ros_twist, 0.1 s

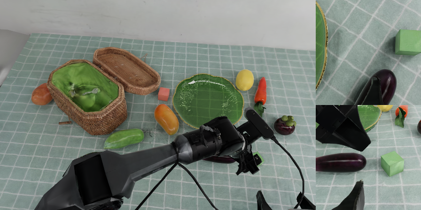R 168 -279 117, 92 10 -38, 7 -99 -9, 99. L 286 -198 113, 28 -43 -86, -84 -55 0, 68. Camera -14 3 739, 56 6 -82, 10 -99 0

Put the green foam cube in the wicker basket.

right_twist: {linear: {x: 0.000, y: 0.000, z: 0.000}, angular: {x: 0.00, y: 0.00, z: 0.00}}
right_gripper: {position: 0.099}
left_twist: {linear: {x: 0.005, y: -0.026, z: -0.005}, angular: {x: 0.03, y: -0.01, z: -0.04}}
left_gripper: {position: 0.068}
